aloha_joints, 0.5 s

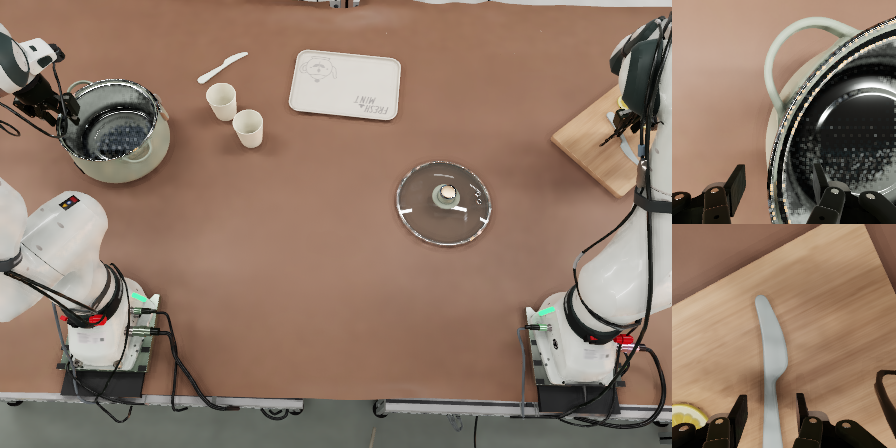R joints 18 29 -40 -124 30 143 122, 512 -747 53, -2 -2 -100, -24 97 -2, 44. L joints 54 6 -30 -140 -4 144 28, 444 706 109, 2 -11 -99, -1 -99 11, 60. Camera -297 24 1180, 41 0 -91, 3 -100 2
[0.944, 0.113, -0.525, -2.445, -0.070, 2.521, 0.482, 0.67, 0.313, 0.511, -0.696, -2.165, 0.531, 2.502, 2.133, 0.49]

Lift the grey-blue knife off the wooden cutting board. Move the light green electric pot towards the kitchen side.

[0.924, 0.181, -0.504, -2.432, 0.015, 2.559, 0.406, 0.67, 0.254, 0.545, -0.639, -2.151, 0.600, 2.532, 2.064, 0.49]
